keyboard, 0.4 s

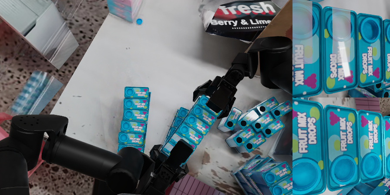R 202 942 155, -30 86 -40, -80 0 60, 88. L 83 942 -4, 29 88 38, 80 0 -60, 87. Camera 1057, 0 98 20, 100 0 0

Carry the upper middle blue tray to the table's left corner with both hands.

R> d8 r31 w2 e1 x15 L> d4 r31 w5 e1 x16
